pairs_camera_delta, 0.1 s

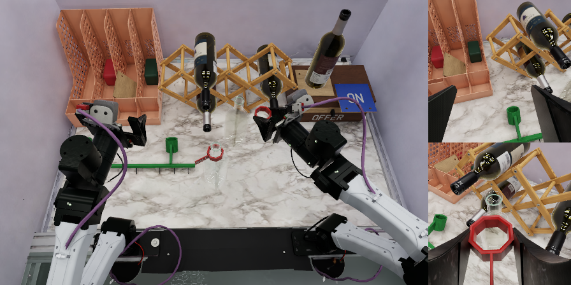R 133 -78 794, -59 -70 39, 81 -51 30, 44. L -219 -70 728, 19 -86 48, 98 17 -9, 86. Camera 941, 0 -49 -87

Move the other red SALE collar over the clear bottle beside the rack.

R: position x=-3 y=-3 z=+2 rotation rx=-0.3 ry=-0.1 rz=+0.0 grip=-44 | L: position x=+0 y=+0 z=+0 rotation rx=-0.1 ry=-0.1 rz=+0.1
